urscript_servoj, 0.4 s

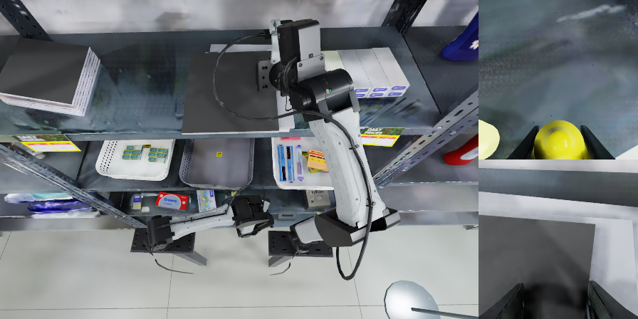R joints 24 83 115 -64 5 8, 339 -93 823, 81 27 -52, 27 -96 -8, 44. L joints -71 192 89 54 -38 -35, 229 -132 40, 74 -30 -60, -38 -93 -1, 27. Camera -125 -44 1241, 46 3 -89, 3 -100 -2
servoj([0.4229, 1.4447, 2.0149, -1.1202, 0.0812, 0.1447]) # right
rq_move(141) # right
servoj([-1.2478, 3.3537, 1.5535, 0.9430, -0.6616, -0.6024]) # left
rq_move(186) # left

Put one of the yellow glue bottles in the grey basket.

servoj([0.5541, 1.3922, 1.9356, -1.1569, 0.1607, 0.2154]) # right
rq_move(140) # right
rq_move(255) # left
